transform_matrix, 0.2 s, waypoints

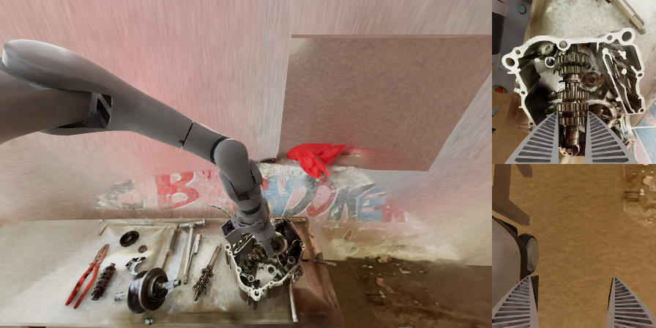R 150 -410 -120, 14 0 -99, -1 -100 0, 119. L 400 -48 155, 12 -26 -96, 93 37 2, 41. Base. Camera 42 23 721, 84 0 -54, 0 -100 0
right matrix: 0.990 -0.006 0.141 0.150 -0.006 -1.000 0.001 -0.410 0.141 -0.001 -0.990 -0.120; gripper: 0.119
left matrix: -0.354 0.928 0.119 0.400 0.892 0.373 -0.255 -0.048 -0.281 0.016 -0.959 0.155; gripper: 0.041
base: 0.000 0.000 0.000

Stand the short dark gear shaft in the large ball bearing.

right matrix: 0.990 -0.006 0.141 0.150 -0.006 -1.000 0.000 -0.410 0.141 -0.001 -0.990 -0.120
left matrix: -0.434 0.865 0.251 0.406 0.779 0.500 -0.377 -0.026 -0.452 0.031 -0.891 0.171; gripper: 0.034
